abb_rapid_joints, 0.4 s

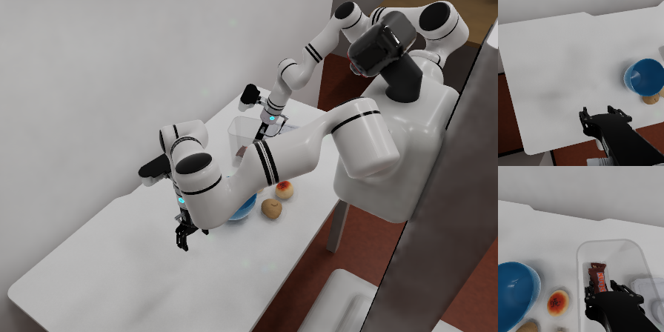R joints 65 90 11 63 70 -36 -132, 437 -150 71, 30 8 -95, 28 -96 1, 46. L joints -44 -68 -44 -83 -80 71 153, 322 300 153, -1 0 -100, -16 -99 0, 62. Camera -136 744 1006, 40 -60 -70, -83 -56 0
T_ROB_R: MoveAbsJ [64.8,90.0,10.7,62.6,70.4,-36.5,-132.1], vmax, fine, tool0;
T_ROB_R: g_MoveTo 46.1;
T_ROB_L: MoveAbsJ [-43.9,-68.1,-43.5,-83.5,-80.1,71.0,152.8], vmax, fine, tool0;
T_ROB_L: g_MoveTo 61.6;

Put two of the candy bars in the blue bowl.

T_ROB_R: MoveAbsJ [62.7,97.0,10.6,51.6,73.7,-33.3,-139.1], vmax, fine, tool0;
T_ROB_R: g_MoveTo 45.9;
T_ROB_L: g_MoveTo 62.0;
